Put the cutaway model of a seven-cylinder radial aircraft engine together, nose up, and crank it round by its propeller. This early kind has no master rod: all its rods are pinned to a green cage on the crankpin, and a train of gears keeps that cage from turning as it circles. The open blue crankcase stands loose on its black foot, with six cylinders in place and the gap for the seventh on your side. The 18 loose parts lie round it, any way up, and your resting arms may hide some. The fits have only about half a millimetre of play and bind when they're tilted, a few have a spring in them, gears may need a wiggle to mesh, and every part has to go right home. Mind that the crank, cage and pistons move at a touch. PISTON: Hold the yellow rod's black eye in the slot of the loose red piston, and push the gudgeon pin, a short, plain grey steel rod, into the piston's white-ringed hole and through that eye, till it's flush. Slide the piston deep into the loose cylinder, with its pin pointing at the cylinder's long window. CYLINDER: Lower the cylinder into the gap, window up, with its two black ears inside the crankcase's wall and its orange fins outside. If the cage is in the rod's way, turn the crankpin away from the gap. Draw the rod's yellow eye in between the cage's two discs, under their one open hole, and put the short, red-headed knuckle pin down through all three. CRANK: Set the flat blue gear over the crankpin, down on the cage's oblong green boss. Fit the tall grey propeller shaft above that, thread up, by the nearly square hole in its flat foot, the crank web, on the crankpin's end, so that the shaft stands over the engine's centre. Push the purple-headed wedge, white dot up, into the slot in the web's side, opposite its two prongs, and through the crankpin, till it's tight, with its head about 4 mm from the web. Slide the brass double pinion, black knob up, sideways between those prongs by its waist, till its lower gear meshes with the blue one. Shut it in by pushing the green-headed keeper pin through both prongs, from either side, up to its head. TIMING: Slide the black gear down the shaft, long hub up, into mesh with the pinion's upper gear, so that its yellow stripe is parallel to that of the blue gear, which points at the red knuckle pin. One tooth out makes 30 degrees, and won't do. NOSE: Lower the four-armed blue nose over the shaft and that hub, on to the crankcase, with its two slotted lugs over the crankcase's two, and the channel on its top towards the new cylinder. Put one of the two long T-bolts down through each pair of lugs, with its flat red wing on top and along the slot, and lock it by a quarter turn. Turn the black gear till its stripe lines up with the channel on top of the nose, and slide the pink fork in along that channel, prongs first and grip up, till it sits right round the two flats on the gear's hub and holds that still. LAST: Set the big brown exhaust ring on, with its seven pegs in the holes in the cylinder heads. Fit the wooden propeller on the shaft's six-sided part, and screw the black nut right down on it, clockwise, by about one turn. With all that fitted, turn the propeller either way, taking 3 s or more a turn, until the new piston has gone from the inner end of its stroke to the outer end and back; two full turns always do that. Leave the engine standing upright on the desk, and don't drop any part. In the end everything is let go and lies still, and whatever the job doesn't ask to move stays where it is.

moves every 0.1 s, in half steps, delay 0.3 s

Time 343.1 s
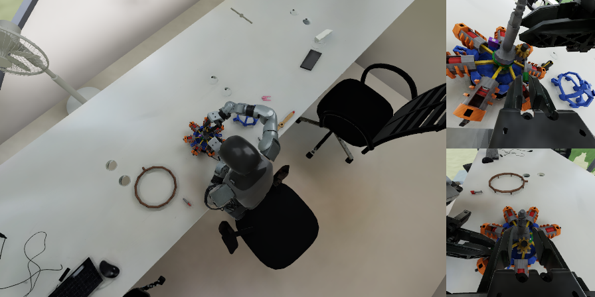C572 R475774364427550453446500584030e551738367 L489784358466546582576461553009e485776279

R497506497
R497506497
R496508496
R494506497
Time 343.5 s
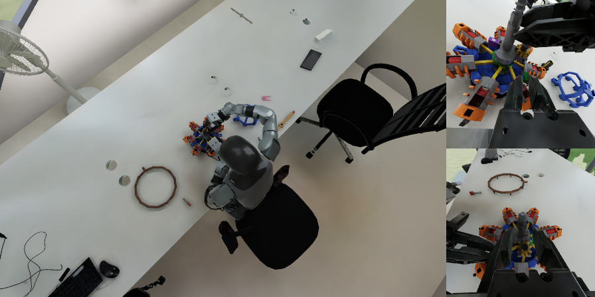C572 R474775363426549453446500584030e550739367 L489784358466546582576461553009e485776279

R494506497
R493506499
R493506499
R494506500
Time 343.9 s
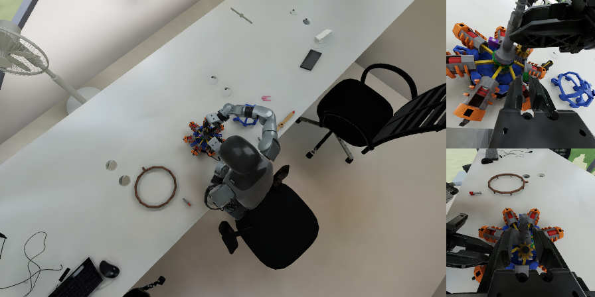C572 R474775362427549453446500584030e550740367 L489784358466546582576461553009e485776279

R496502502
R497500503
hold
hold
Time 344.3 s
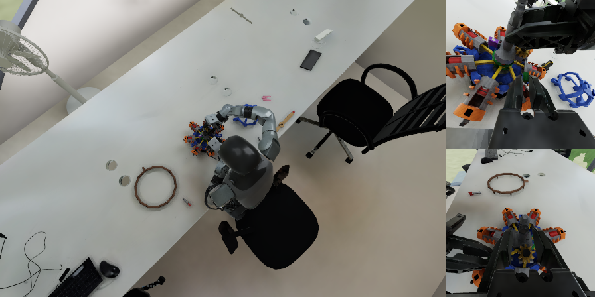C572 R473776361427549453446501584030e549740367 L489784358466546582576461553009e485776279

R500500503501502499470
R499500501501502499470
R500500500501500499483
R500500500500500500484
R501500501500500500484
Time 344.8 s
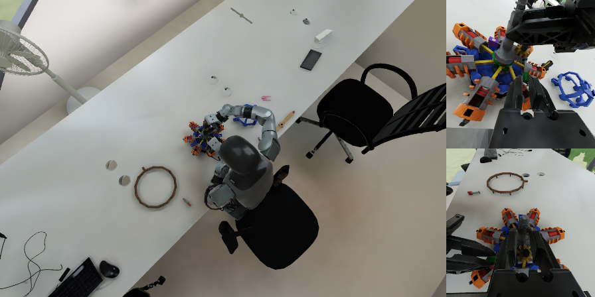C572 R472776362427550454447500585017e549740367 L489784358466546582576461553009e485776279

R500500500500500500484
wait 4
L499504501500502500491
L496506504499504499491
L494510506
L492512506497504500491
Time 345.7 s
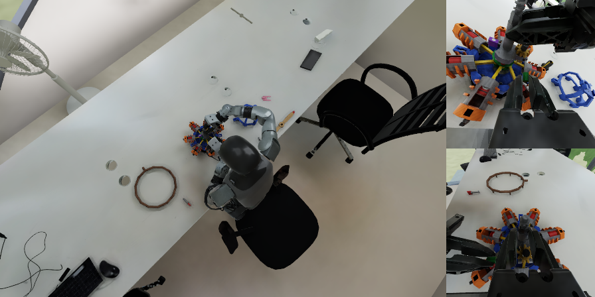C572 R472776362427550454447500585017e549740367 L489784358467546582576461552009e485776279

L494510506
L496506504
hold
hold
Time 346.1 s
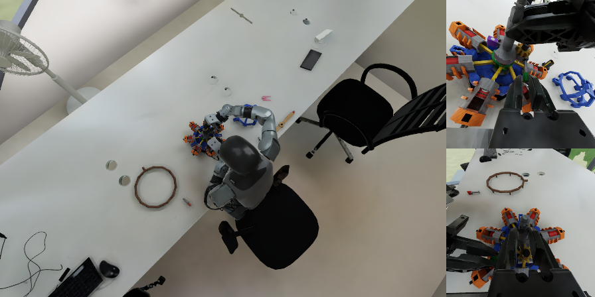C572 R472776362427550454447500585017e549740367 L488786359468546583577462551009e484775279

hold
hold
hold
hold
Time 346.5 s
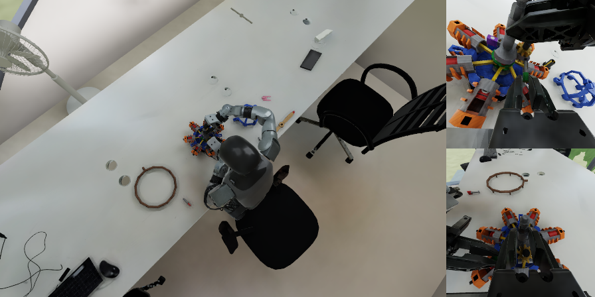C572 R472776362427550454447500585017e549740367 L488786359468547583577462551009e484775279

hold
L497500500
L497500503499502499491
L496500504
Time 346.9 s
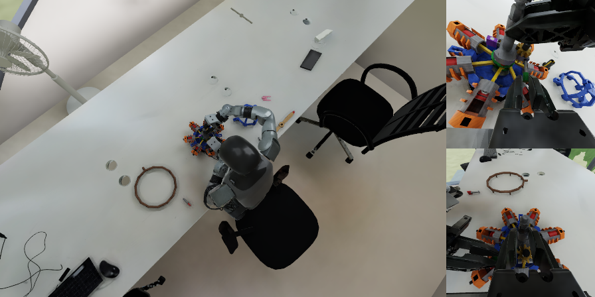C572 R472776362427550454447500585017e549740367 L488786359468547583577462551009e484775280

L496500507
L496502507
L496500507
L495500509
L493498510
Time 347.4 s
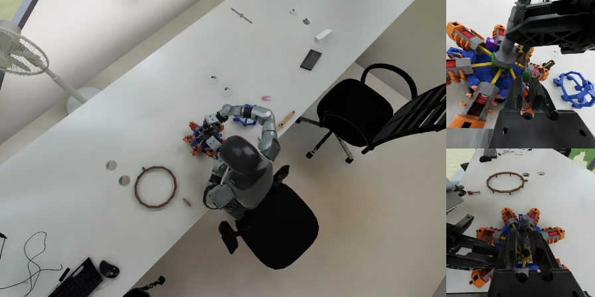C572 R472776362427550454447500585017e549740367 L487786360469547583577462551009e483775280

L495500509
L495500509
L493500510
L495498509
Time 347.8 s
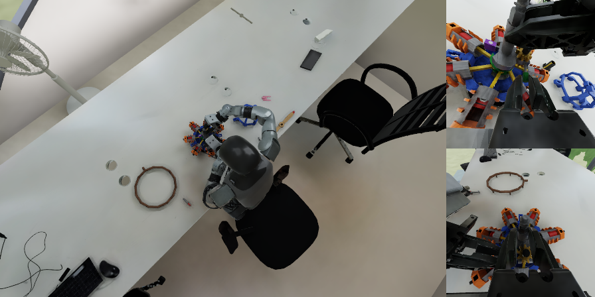C572 R472776362427550454447500585017e549740367 L486786361470548583578462550009e483775281

L495498509
L493498510
L493498510
L493500510
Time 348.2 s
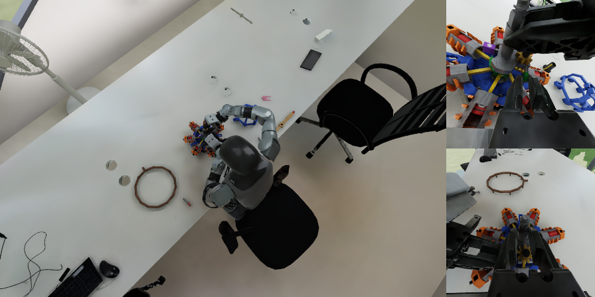C572 R472776362427550454447500585017e549740367 L486786363470547583578462550009e482774282

L493498510
L495498509
L493498510
L492498512
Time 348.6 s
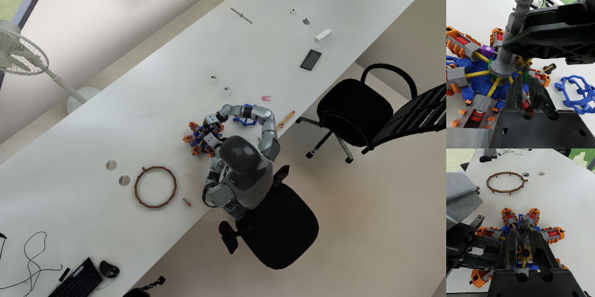C572 R472776362427550454447500585017e549740367 L484786364470547583577462550009e482774284

L493498510
L496500507
L500500500
hold
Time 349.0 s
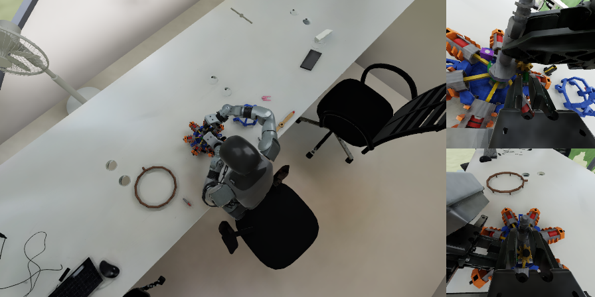C572 R472776362427550454447500585017e549740367 L484786366470548582577462551009e482774285

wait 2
L501500499500500500514
L501500499500500500505
L501500499500500500507
hold
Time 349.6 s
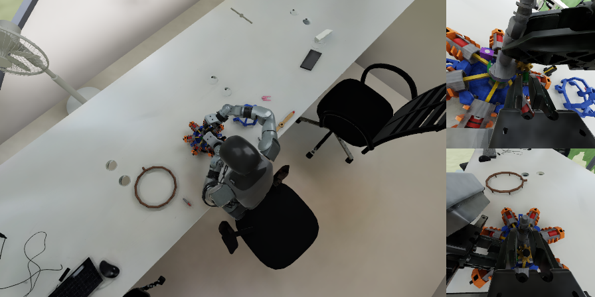C572 R472776362427550454447500585017e549740367 L484787366470548583577461551011e482774285

hold
hold
hold
hold
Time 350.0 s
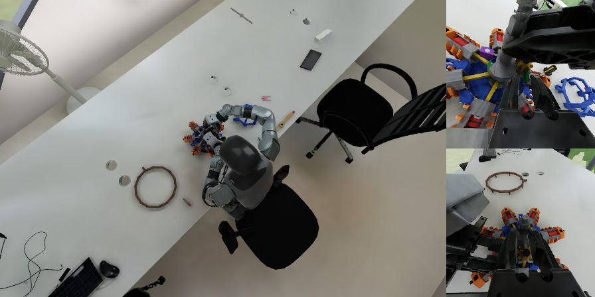C572 R472776362427550454447500585017e549740367 L484787366470548582577461551018e482774285

L503496494
L505494489
L505492486
L504494487
L505494489
L505494489
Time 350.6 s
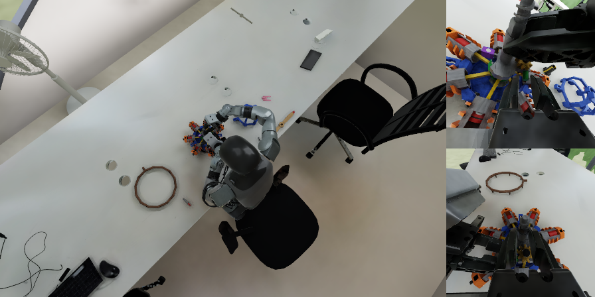C572 R472776362427550454447500585017e549740367 L484786364470548583577461551018e482774284

L505494489
L503496491
L503500494
L501502499
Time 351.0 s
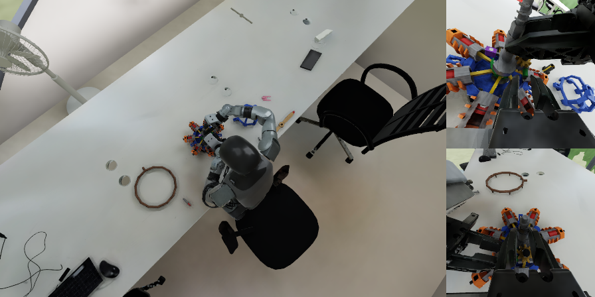C572 R472776362427550454447500585017e549740367 L485784362469547583577461551018e482774283

hold
hold
hold
R500500500500500500514 L504498490
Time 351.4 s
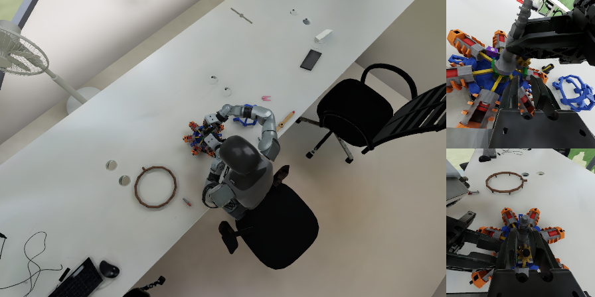C572 R472776362427550454447500585017e549740367 L485784362470547583577461551018e482774282

R500500500500500500506 L507492484
L509486479
R502500504 L508488483
R502500504500502500505 L507494490
R502500504500502500505 L503498497
hold
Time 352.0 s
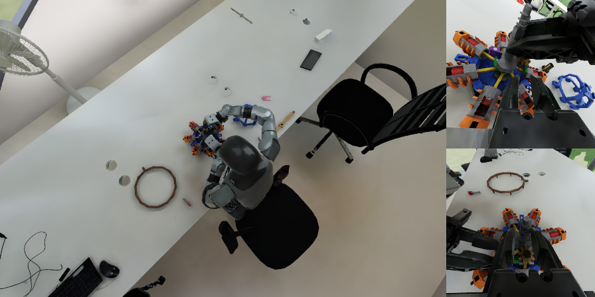C572 R472776361427550453446501584023e549740367 L486782359469547583577462551018e482774281

hold
hold
hold
R506496503
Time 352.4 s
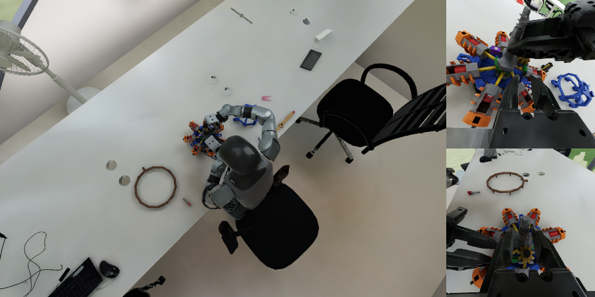C572 R473776362427550454447501585027e549740367 L486782358469547583577462551018e482774280

R510492507
R513490507
R511490505
R510492504
R510492504
R507494504
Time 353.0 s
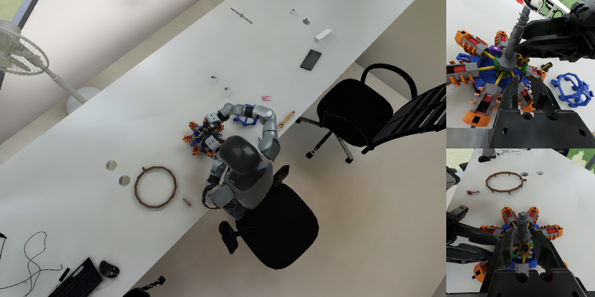C572 R474775363426550455448500585027e550739367 L486782358470547583577462551018e482774280

R506494503
R506494503
R507494504
R507494504
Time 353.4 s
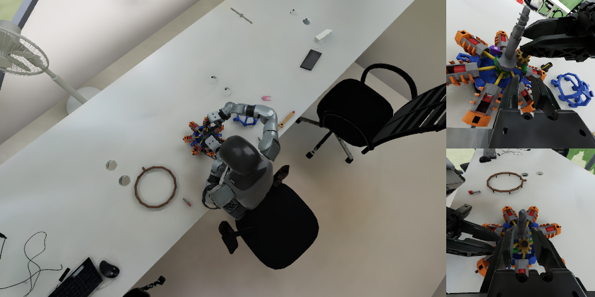C572 R476774364427550454447500585027e552738368 L487782358470547583577462551018e482774280

R507494501
R506494503
R506494503
R506494503
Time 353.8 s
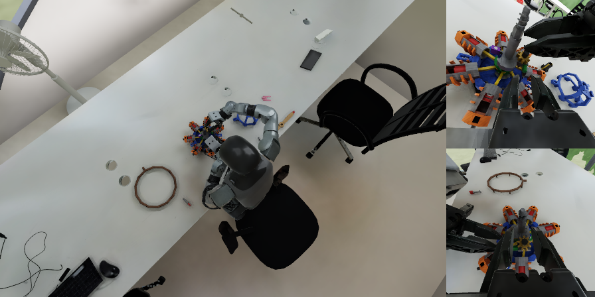C572 R477773365426550454447500585027e553737368 L486782358469547583577462551018e482774280

R507494504
R507494504
R507494504
R506496503
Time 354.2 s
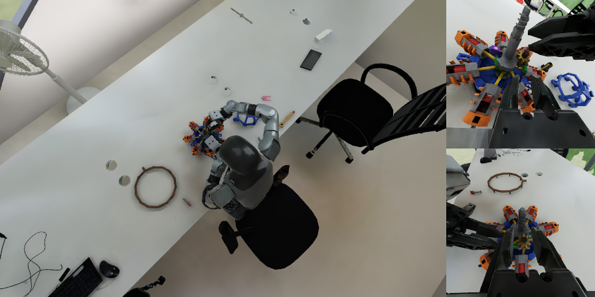C572 R478772365426550454447500585027e553737368 L486782358469547583577462551018e482774280

hold
hold
hold
hold
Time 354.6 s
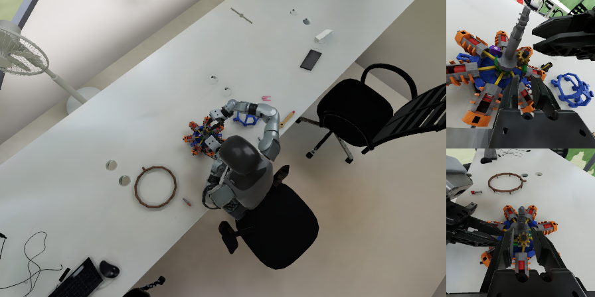C572 R479772366426550454447500585027e554736368 L486782358469547583577462551018e481774280

R494498494 L501486487499514504500
R488498492 L501470476499528510500
R484498490 L502458469498540514500
R480498489 L508452472499544513500
R478498488 L499458472498552514500
R480498486 L494464475498556514500
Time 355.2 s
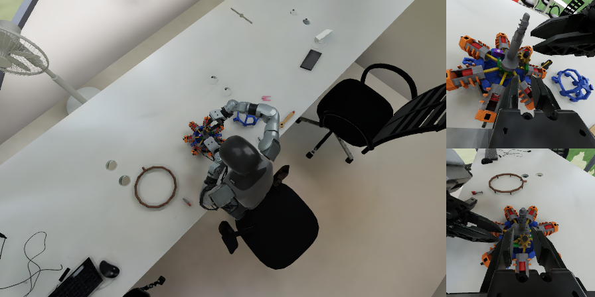C572 R478772365426550454447501585027e553737368 L486779355477547585585467541018e475771277

R487500490 L485474481498558514500
R493500496 L484478488498556514500
R496500499 L479486493497544511495
R496500499 L477492498497532509495
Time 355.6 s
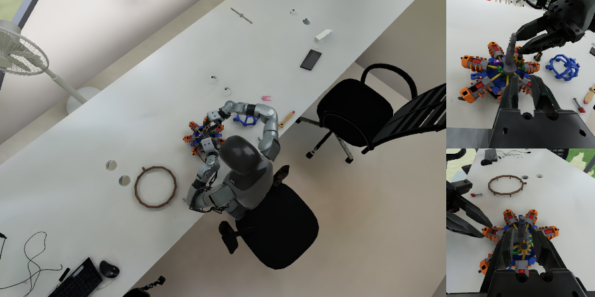C572 R475771363426550454447500585027e552737368 L485773350501548588596476511018e463762273

L482496502499520504484e491486497
L480496503500510506487e497494500
L472498506502516510500
L462502505499528513500
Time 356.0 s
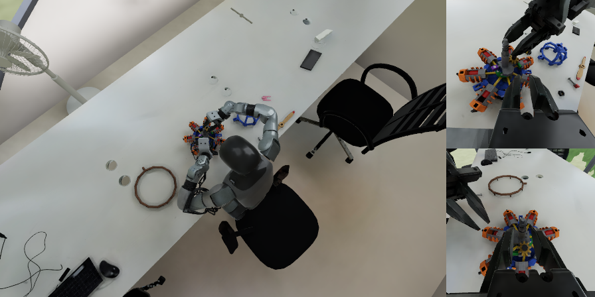C572 R475771363427550454447501585027e551737368 L483772348521550584597480487004e457754270

L451506508499534516500
L451510508499534516500
L452518510498534517500
L448518514498534517500
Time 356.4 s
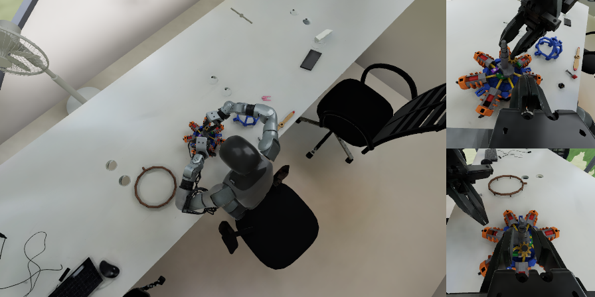C572 R474771363427550454447501585027e551737368 L480771349532551580595485471000e455751270

L445524517499532516500
L444528518499530516500
L444534524500530514500
L443536525500528514500
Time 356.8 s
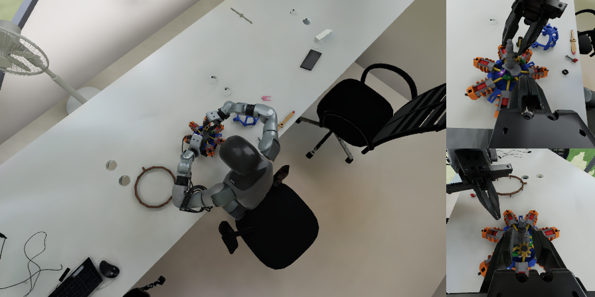C572 R474771363427550454447501585027e551737368 L474775350546555569586491450000e453748274

L440538525500528514500
L440536523499526516500
L454522517499516513500
L468510505500504508500
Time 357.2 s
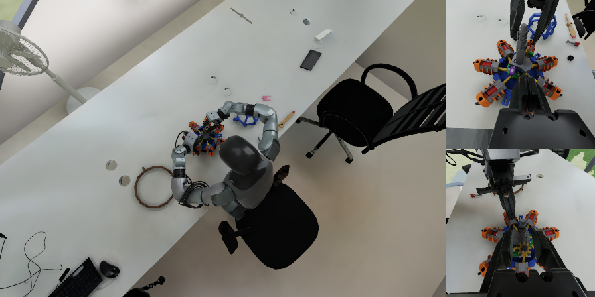C572 R474771363427550454447501585027e551737368 L468781354556558559575495434000e453747282

L480498500
L489490506
L487492505
L487492505
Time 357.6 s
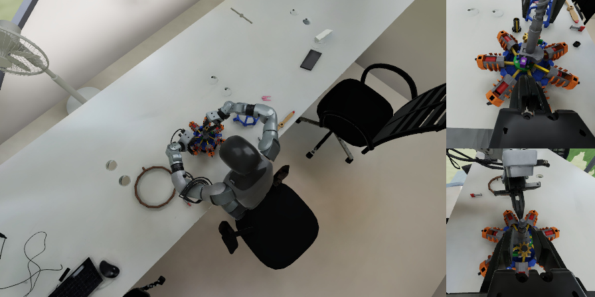C572 R474771363427550454447501585027e551737368 L464785355558561554569498428000e455748288

L489492506
L493492504
L494494503
L499496501
